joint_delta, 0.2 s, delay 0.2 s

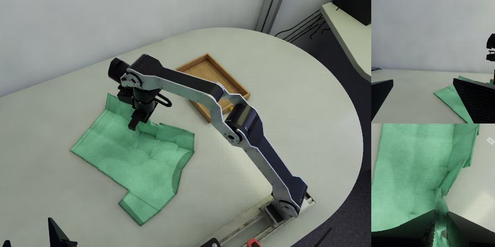R joints 28 135 126 -70 -2 -11, 441 -58 116, 12 10 -99, 62 -78 -1, 12. L joints 3 0 1 -1 2 -2, 241 291 210, 100 -3 -4, -2 -100 5, 88. Camera 50 14 733, 43 -25 -87, -50 -86 0

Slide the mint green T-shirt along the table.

R572472397584539564488
